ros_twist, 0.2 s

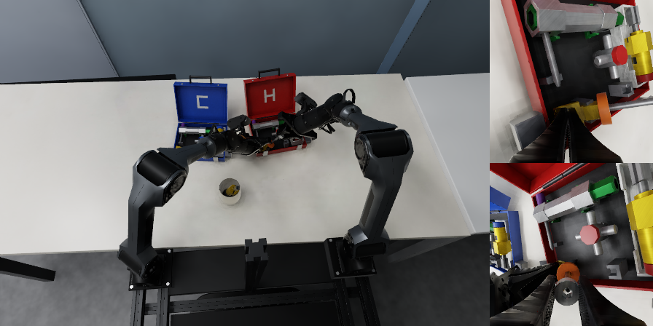R 395 -134 87, 15 60 -79, -14 -77 -62, 22. L 381 -57 29, 33 -59 -74, -14 -80 58, 0. Camera -153 26 922, 47 -3 -88, -5 -100 0

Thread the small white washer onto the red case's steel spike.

right_twist: {linear: {x: -0.001, y: 0.003, z: -0.003}, angular: {x: 0.00, y: 0.00, z: 0.00}}
right_gripper: {position: 0.009}
left_twist: {linear: {x: 0.000, y: 0.000, z: 0.000}, angular: {x: 0.00, y: 0.00, z: 0.00}}
left_gripper: {position: 0.000}
